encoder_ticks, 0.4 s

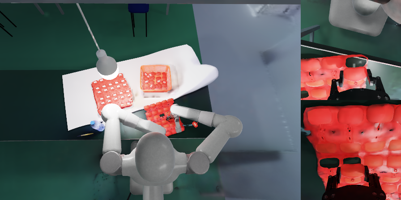R joints 90 47 -117 -108 -30 -38 57, 336 -169 51, 0 -1 -100, -30 95 0, 53. L joints -82 4 113 -113 5 39 -68, 193 -38 45, 3 1 -100, -31 95 0, 53. Camera 59 35 1272, 35 -2 -94, -1 -100 2
3073,2577,720,819,1704,1612,2695,53,1120,2090,3331,762,2107,2486,1272,53

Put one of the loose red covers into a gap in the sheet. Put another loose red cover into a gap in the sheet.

3046,2569,716,840,1669,1618,2669,46,1125,2071,3365,764,2096,2498,1311,46
